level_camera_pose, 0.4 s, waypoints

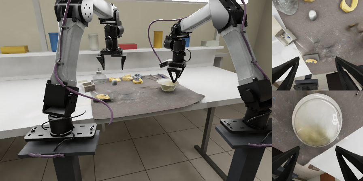R 215 262 845, 0 100 0, 45 0 90, 89. L -115 199 818, 1 100 8, 100 -1 -2, 88. Camera 337, 0 37 93, 100 0 0
R554566461500600500545500590089 L471550454501600508600499498088

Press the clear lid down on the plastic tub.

R555551460500600500544500590090 L471550454501600508600499498090
